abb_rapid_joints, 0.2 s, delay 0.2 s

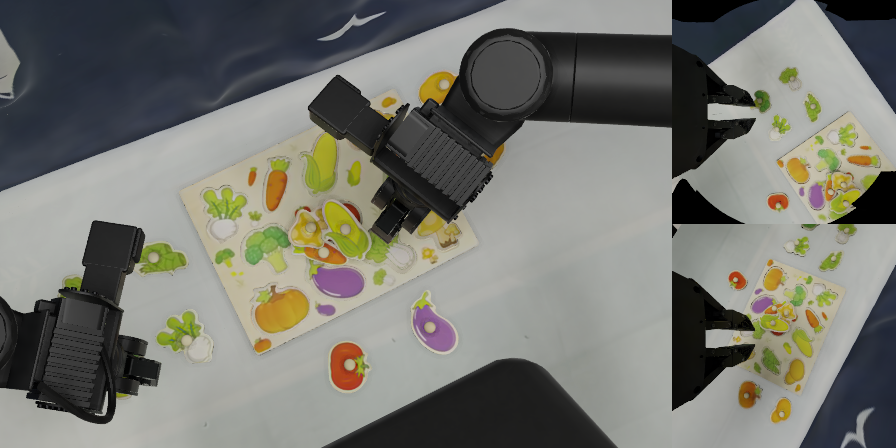R joints -66 -46 85 -106 -134 55 -62, 340 -123 69, 3 8 -100, 50 -87 -6, 27. L joints -75 61 -99 -117 132 56 59, 282 217 72, 0 0 -100, -50 -86 0, 25. Camera 141 32 1088, 20 -8 -98, -36 -93 0
T_ROB_R: MoveAbsJ [-65.9,-46.2,85.2,-105.9,-134.1,54.9,-61.9], vmax, fine, tool0;
T_ROB_R: g_MoveTo 26.6;
T_ROB_L: MoveAbsJ [-75.4,60.7,-98.8,-117.4,132.4,56.2,59.0], vmax, fine, tool0;
T_ROB_L: g_MoveTo 25.1;

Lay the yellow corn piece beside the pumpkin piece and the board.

T_ROB_R: MoveAbsJ [-63.6,-41.0,84.0,-105.3,-136.1,51.9,-65.9], vmax, fine, tool0;
T_ROB_R: g_MoveTo 25.6;
T_ROB_L: MoveAbsJ [-75.8,61.6,-98.5,-116.6,131.4,57.7,57.3], vmax, fine, tool0;
T_ROB_L: g_MoveTo 25.8;
